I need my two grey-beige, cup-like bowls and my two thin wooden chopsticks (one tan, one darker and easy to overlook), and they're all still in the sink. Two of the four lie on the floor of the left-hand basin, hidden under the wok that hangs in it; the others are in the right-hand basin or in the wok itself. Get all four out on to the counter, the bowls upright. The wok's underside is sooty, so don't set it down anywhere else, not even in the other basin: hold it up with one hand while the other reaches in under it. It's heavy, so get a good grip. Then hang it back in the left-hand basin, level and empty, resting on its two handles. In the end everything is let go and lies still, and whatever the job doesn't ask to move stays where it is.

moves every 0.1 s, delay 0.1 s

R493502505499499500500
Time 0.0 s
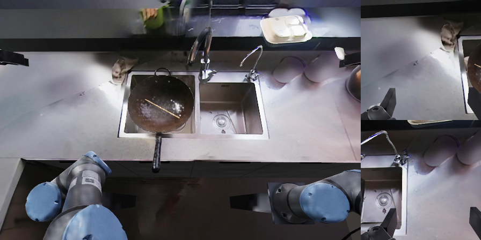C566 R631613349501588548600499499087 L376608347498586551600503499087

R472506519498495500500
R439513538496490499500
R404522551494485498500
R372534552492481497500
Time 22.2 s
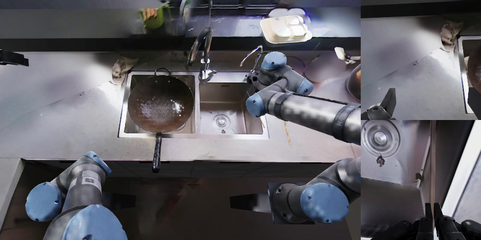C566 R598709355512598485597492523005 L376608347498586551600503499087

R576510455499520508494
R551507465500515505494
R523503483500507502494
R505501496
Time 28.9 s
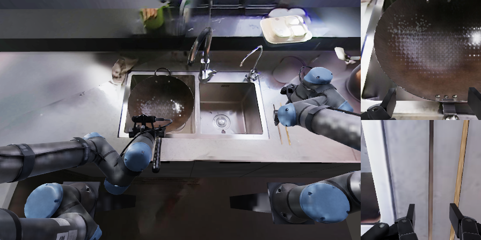C566 R623712341500598483600500501045 L466698328495576564600505503087

L521524457507502497500
L511514472504501498500
L504506487
L500502497
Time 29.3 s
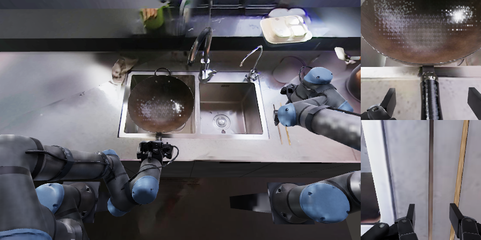C566 R623712341500598483600500501045 L473705314499571570600500501087

hold
hold
hold
hold
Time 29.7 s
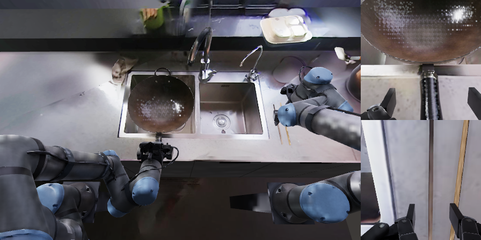C566 R623712341500598483600500501045 L473706314499571570600500501087

L500503501500500500488
L500506502500500500488
L500508503500500500488
L499507503
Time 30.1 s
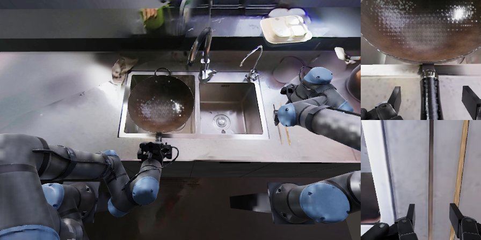C566 R623712341500598483600500501045 L473707314499571570600500501076

L500506503
L500505502
L500505502500501499489
L500504502500501499489
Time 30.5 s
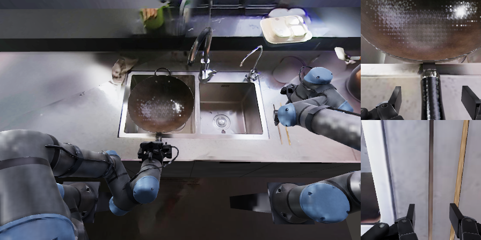C566 R623712341500598483600500501045 L473709315499571570600500501075

L499505502500501500489
L500504502
L500503502
L501502502
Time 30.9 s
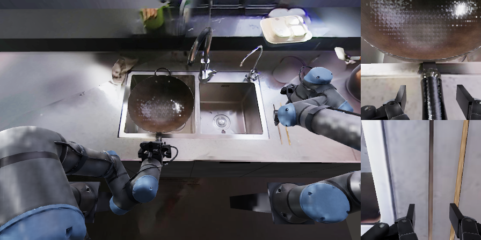C566 R623712341500598483600500501045 L473711316500571570600500500064

L500503502
L500503502
L500502501
L500502501
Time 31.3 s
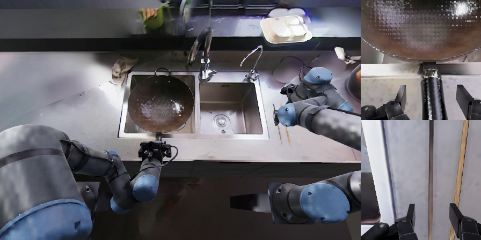C566 R623712341500598483600500501045 L473712316500571570600500500064

L500502501
L500503501
L501503500
L501503500
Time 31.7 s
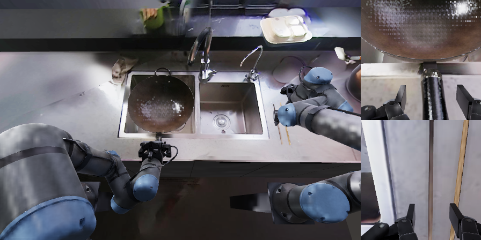C566 R623712341500598483600500501045 L473713316500571570600500500064

L501502500
L501502501
L501502501
L501501501501500500460
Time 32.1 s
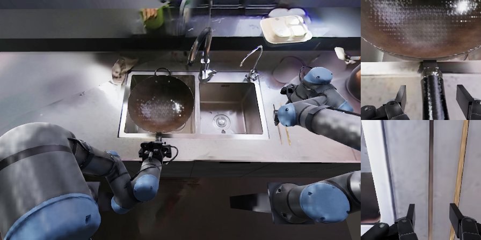C566 R623712341500598483600500501045 L473714317500571570600500500064

L500500500501500500460
L500499500500500500460
L500500500500500499460
L500500500500500500466
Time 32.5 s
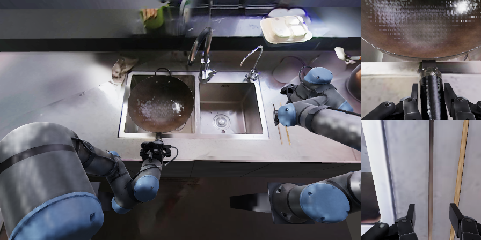C566 R623712341500598483600500501045 L473714317500571571600500500034

L500500500500500500467
L500500500500500500467
L500500500500500500467
hold
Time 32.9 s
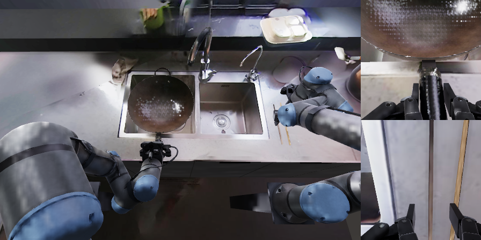C566 R623712341500598483600500501045 L473714317500571571600500500033

hold
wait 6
L500497500501500500490
L500494500503500500490
L500491500504500500490
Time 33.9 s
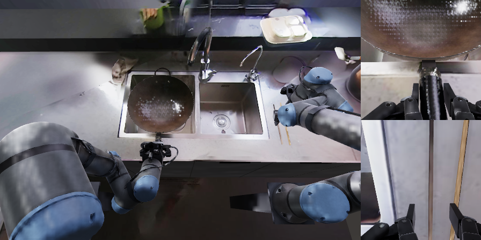C566 R623712341500598483600500501045 L473713316500570572600500500033

L500490501504500500490
L500487501503500500490
L500483501503500499490
L501480501503500499490
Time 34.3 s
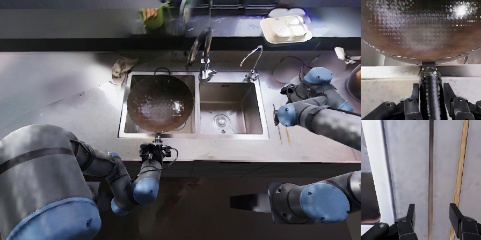C566 R623712341500598483600500501045 L473710316500567574600501500033

L500483501
L501482501
L501482501
L501480501
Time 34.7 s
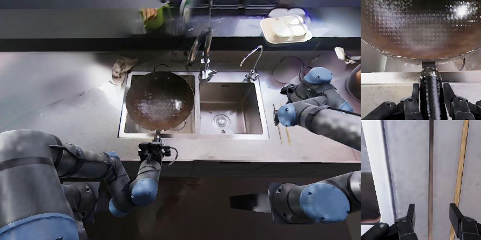C566 R623712341500598483600500501045 L473705316500567575600501500033

L501480502
L501480502
L501480502
L500481502
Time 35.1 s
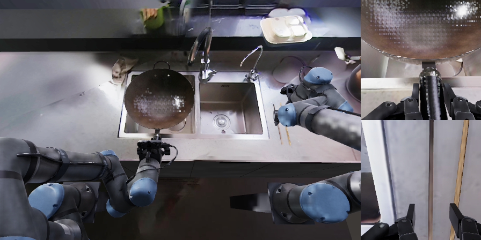C566 R623712341500598483600500501045 L473699316500567575600501500033

L501484502
L501484502
L501483501
L501479501
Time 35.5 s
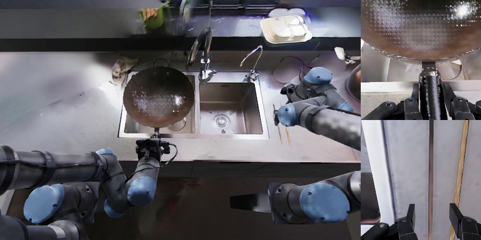C566 R623712341500598483600500501045 L473694316500567575600501500033

L501480501
L501480502
L501480502
L501480502
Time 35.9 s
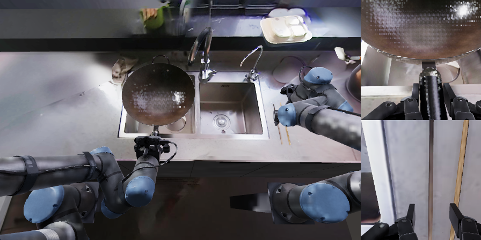C566 R623712341500598483600500501045 L473688316500567575600501500033

L501481502
L501488501
L501493501
L501497501
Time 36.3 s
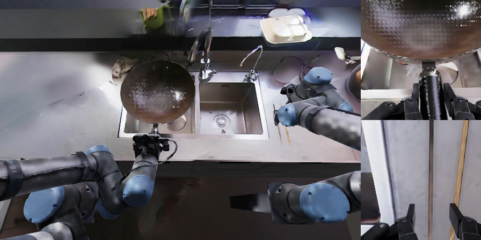C566 R623712341500598483600500501045 L473683316500566575600500500033

L500497502
L500497502
L501497502
L501498501
hold
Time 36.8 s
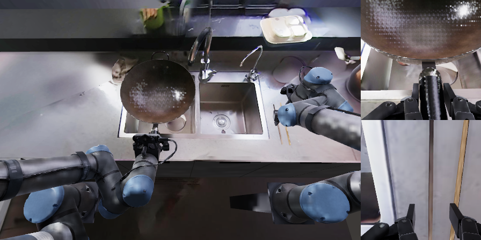C566 R623712341500598483600500501045 L473683317500566575600500500033

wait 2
L497500503501499500490
L489499512501495500490
L476498525501490500490
L462497538500485500490
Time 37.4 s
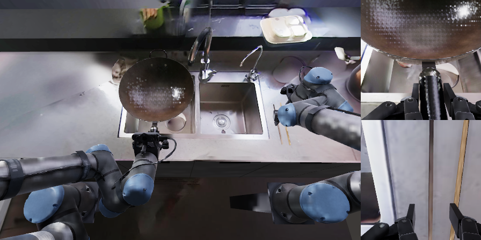C566 R623712341500598483600500501045 L471682319498565576600500503033

L449495547500481500490
L436494552499478500490
L424493552499475500490
L414492550500473500490
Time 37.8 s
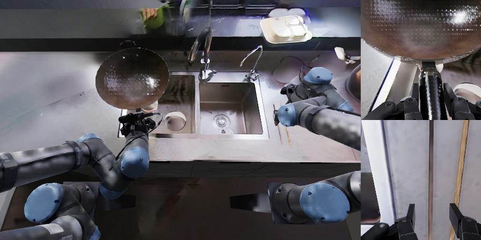C566 R623712341500598483600500501045 L452681337479566573596500528033

L406492544500471500490
L399492537500471500490
L396492527500471500490
L397493516500472500490
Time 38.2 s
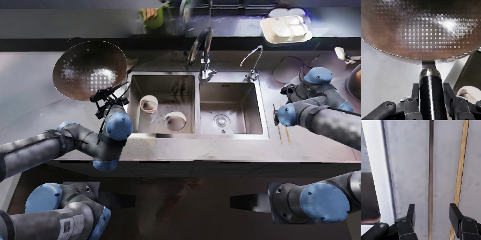C566 R623712341500598483600500501045 L413677354452566558577500564033

L402493506500473500490
L410493499500475500490
L421493494500478500490
L435494491500482500490
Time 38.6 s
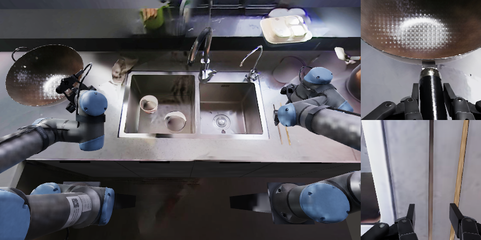C566 R623712341500598483600500501045 L383675356437566542556500583033

L452496490500487500490
L471498493500492500490
L487499497500497500490
L497500500
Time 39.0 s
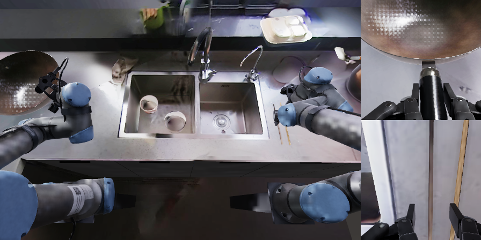C566 R623712341500598483600500501045 L366674353431565532542500591033

hold
hold
hold
R494500504
R477498515501498499500
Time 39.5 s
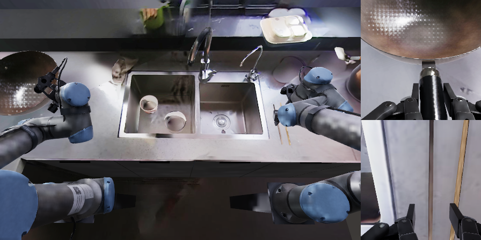C566 R623712341500598483600500501045 L366674353431565532542500591033

R450495529502496497500
R421492538504494495500
R396491539505494495500
R375490532507493496500
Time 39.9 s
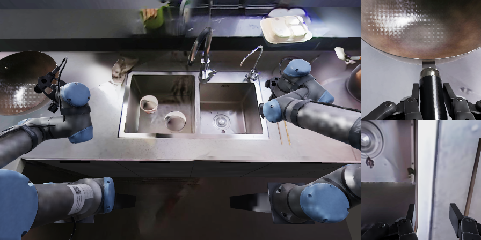C566 R603710352505599486600496506045 L366674353431565532542500591033

R361491518507493497500
R356492501508493497500
R363494485507494498500
R379495475507494499500
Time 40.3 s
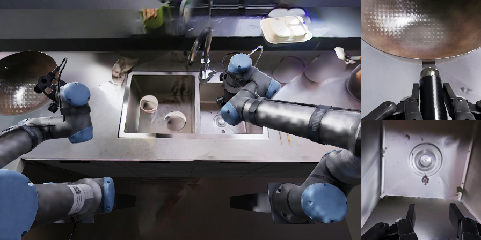C566 R553707359510599496599491514045 L366674353431565532542500591033

R405497472505495500500
R440498479503497500500
R474500490
R495500498
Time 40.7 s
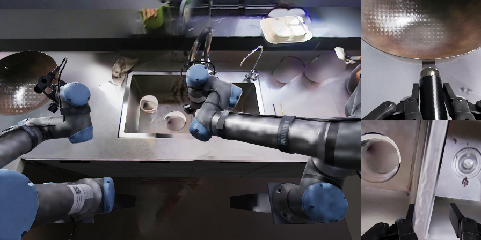C566 R521706351510599502598490519045 L366674353431565532542500591033

hold
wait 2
R493504502
R475515506500499500500
R449531511500498499500
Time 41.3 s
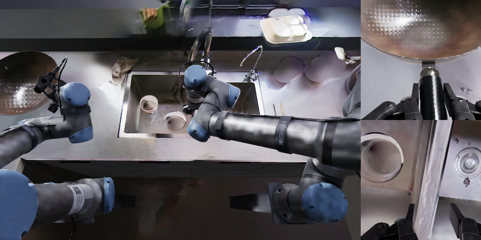C566 R519706351510599502598489519045 L366674353431565532542500591033

R428548513500497499500
R418562511500496498500
R419572507500496498500
R428574502500496498500
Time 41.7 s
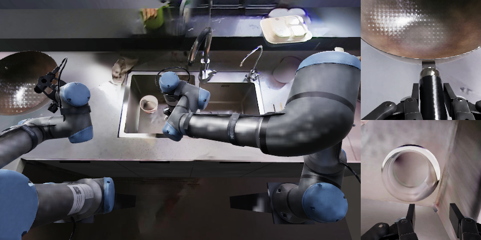C566 R494724356512599503597488523045 L366674353431565532542500591033

R444565499500497499500
R465545497
R485521498
R496506499
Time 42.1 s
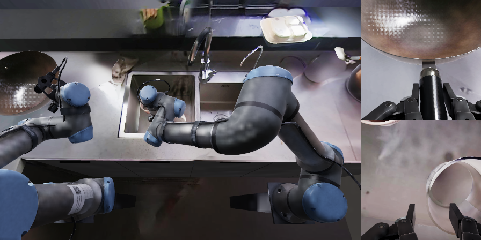C566 R476745356513599503596487526045 L366674353431565532542500591033

hold
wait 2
R501506500501500499500
R503512499
R505515499
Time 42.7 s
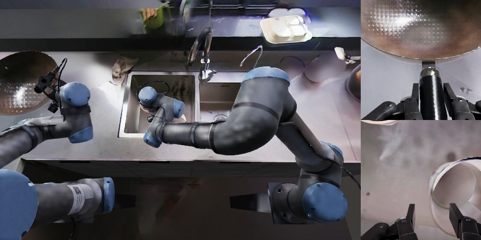C566 R475746356513599504596486526045 L366674353431565532542500591033

R505515499
R504514500
R503513501
R503511501
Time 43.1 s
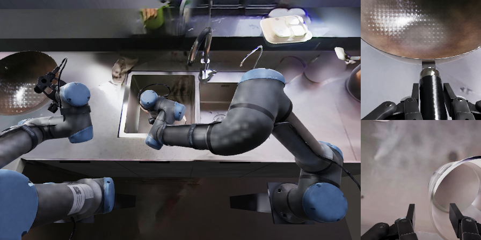C566 R476751356514599504596486526045 L366674353431565532542500591033

R503510500
R502510500
R502510500
R502509501
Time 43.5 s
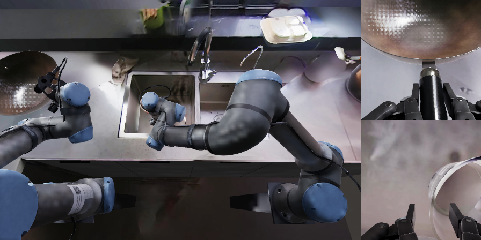C566 R477755356514599504595486526045 L366674353431565532542500591033

R501507501
R502506501
R501504500
R501502500500499500460
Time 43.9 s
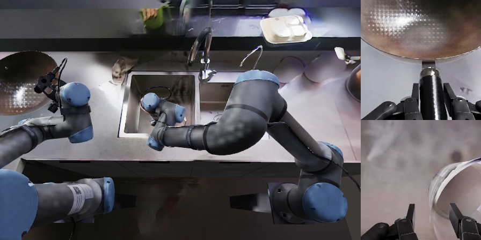C566 R477757356514599504596486526045 L366674353431565532542500591033

R501502500500500500460
R501502500500500500460
R501501500500500500473
R501501500500500499489
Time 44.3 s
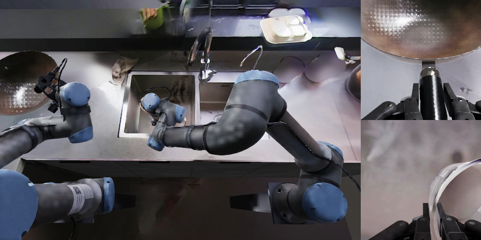C566 R477757356514599504595486526009 L366674353431565532542500591033

R501501500500500499492
R501501500500500499492
R501501500500500500492
hold
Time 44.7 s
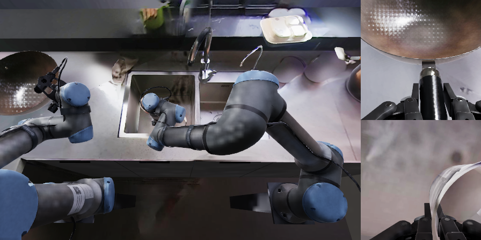C566 R478757357514599504595485526008 L366674353431565532542500591033

hold
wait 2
R501495500
R501489500
R501483500
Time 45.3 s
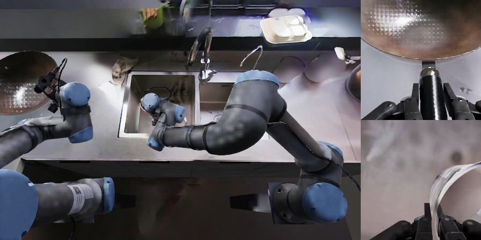C566 R478757356514599504595485526008 L366674353431565532542500591033

R499486500
R499493500
R499498500
R499498500
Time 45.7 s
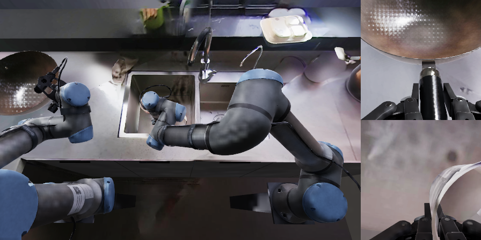C566 R478753356514599504595485526008 L366674353431565532542500591033

R499498500
R499498500
R499498500
R499498500
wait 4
R500492500
R500472497
R503443492
R508417485
